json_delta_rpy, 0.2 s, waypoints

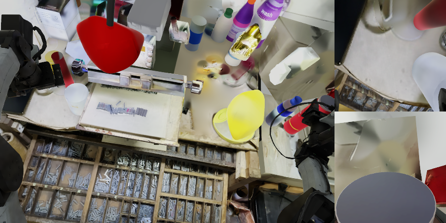R 716 -480 110, 98 -18 4, -18 -98 0, 64. L 435 448 134, 21 16 -97, 61 -79 0, 97. Camera 143 50 732, 50 2 -87, 26 -96 13

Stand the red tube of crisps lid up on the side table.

{"right": {"position": {"x": -4.1, "y": 0.6, "z": -21.3}, "rotation": {"roll": 0.5, "pitch": 2.3, "yaw": 0.4}, "grip": 0.59}, "left": {"position": {"x": 0.0, "y": 0.0, "z": -0.1}}}
